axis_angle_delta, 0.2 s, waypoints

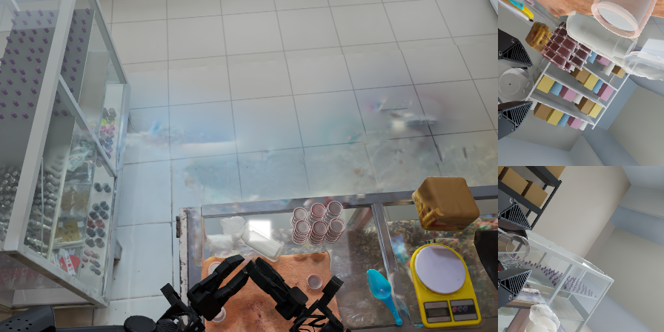R 376 20 166, 70 71 0, 39 -38 -84, 48. L 377 49 153, 71 -71 1, 38 38 84, 43. Camera 75 42 1258, 48 0 -88, 1 -100 1

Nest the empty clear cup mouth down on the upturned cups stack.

right gripper: 4.3
left position: 0.0 0.0 0.0; gripper: 4.0
